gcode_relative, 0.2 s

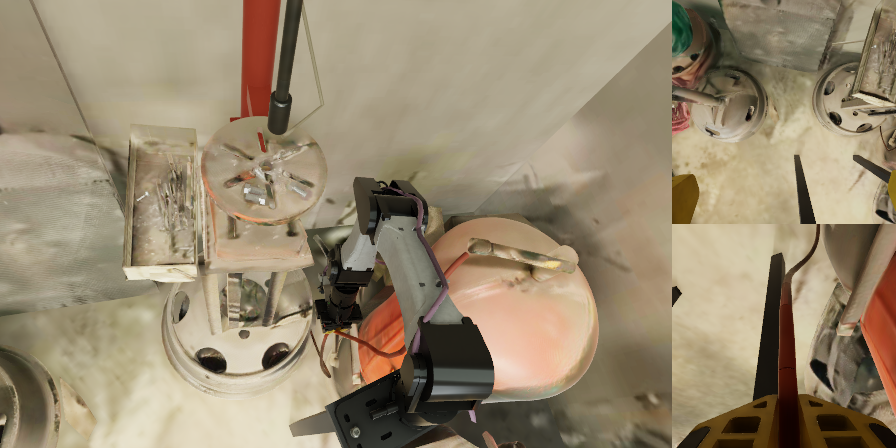R 184 -311 -463, -27 9 -96, -27 -96 -1, 9. L 280 278 316, 47 2 -88, 2 -100 -1, 94. Camera 48 -12 567, 33 -36 -87, -42 -88 21

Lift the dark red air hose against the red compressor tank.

T1 G91 G1 X0.4 Y-0.3 Z-0.1 A0.0 B0.0 C0.0 S0.0
